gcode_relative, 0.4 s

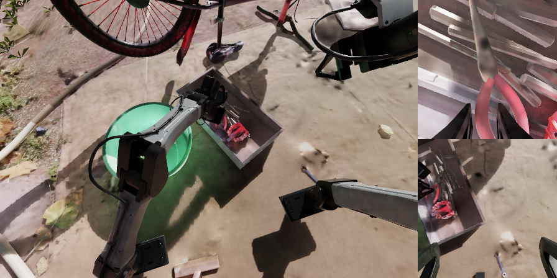R 271 -351 420, 48 1 -88, 1 -100 0, 98. L 424 -108 83, 19 -37 -91, -68 -72 15, 26. Camera 84 -10 687, 38 -4 -92, -29 -95 -7

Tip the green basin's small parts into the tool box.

T2 G91 G1 X-0.1 Y-0.4 Z-0.6 A0.0 B0.0 C0.0 S26.1
